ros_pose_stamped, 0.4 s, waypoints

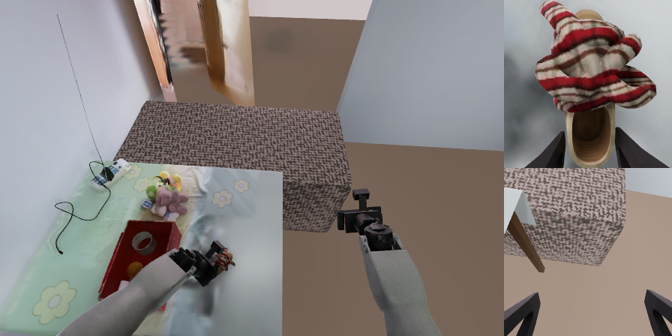R 584 -286 234, 76 -7 -65, 2 -99 14, 89. L 439 213 39, 15 -28 -95, -68 -73 11, 41. Base. Camera 159 62 995, 63 0 -78, 1 -100 0
right_pose: {position: {x: 0.5838, y: -0.2862, z: 0.2338}, orientation: {x: 0.906, y: 0.040, z: 0.416, w: 0.059}}
right_gripper: {position: 0.0893}
left_pose: {position: {x: 0.4392, y: 0.2129, z: 0.0391}, orientation: {x: 0.922, y: -0.353, z: 0.121, w: 0.105}}
left_gripper: {position: 0.0408}
base: {forward: 0.0000, left: 0.0000, turn_left: 0.000}

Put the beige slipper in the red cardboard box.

right_pose: {position: {x: 0.5839, y: -0.2867, z: 0.2344}, orientation: {x: 0.906, y: 0.040, z: 0.416, w: 0.061}}
left_pose: {position: {x: 0.4556, y: 0.2517, z: 0.1172}, orientation: {x: 0.923, y: -0.350, z: 0.121, w: 0.103}}
left_gripper: {position: 0.0353}
